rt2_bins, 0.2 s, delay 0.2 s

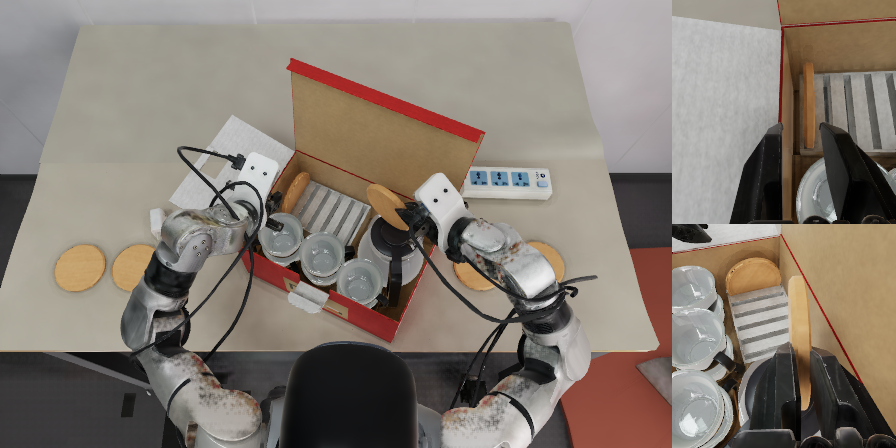R 340 -70 210, 58 63 -52, 76 -65 5, 7. L 384 141 170, 72 -21 -66, -37 -92 -12, 21. Camera -6 5 876, 43 4 -90, 6 -100 -1

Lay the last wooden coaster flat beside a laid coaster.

0 120 106 128 116 118 128 255 134 122 119 129 143 127 193
